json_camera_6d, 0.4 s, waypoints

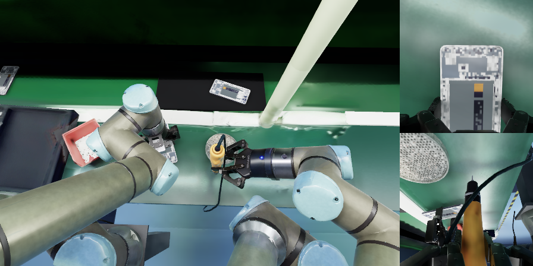R 50 91 617, -82 9 57, -18 89 -41, 31. L -140 44 776, 1 41 91, -96 27 -11, 80. Camera 783, -1 -42 -91
{"right": {"position": [0.050, 0.091, 0.617], "rotation": [0.544, 0.440, 0.714, -0.183, 0.893, -0.411], "gripper": 0.031}, "left": {"position": [-0.140, 0.044, 0.776], "rotation": [0.291, 0.871, -0.397, -0.957, 0.269, -0.110], "gripper": 0.080}}

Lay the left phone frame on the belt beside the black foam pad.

{"right": {"position": [0.050, 0.090, 0.617], "rotation": [0.544, 0.440, 0.715, -0.183, 0.893, -0.411], "gripper": 0.000}, "left": {"position": [-0.165, -0.046, 0.747], "rotation": [0.062, 0.909, -0.412, -0.998, 0.060, -0.017], "gripper": 0.039}}
